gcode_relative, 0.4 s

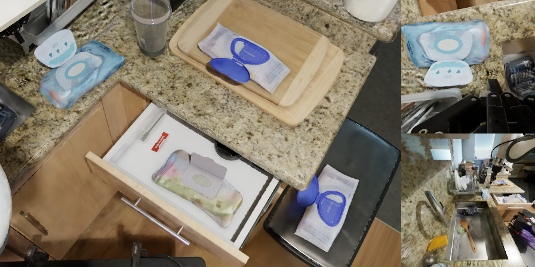R 562 101 227, 13 -2 -99, -68 72 -10, 0. Camera 4 -198 846, 47 -9 -88, -4 -100 8

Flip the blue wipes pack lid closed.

G91 G1 X-0.5 Y-0.2 Z0.8 A0.1 B0.0 C0.1 S0.4
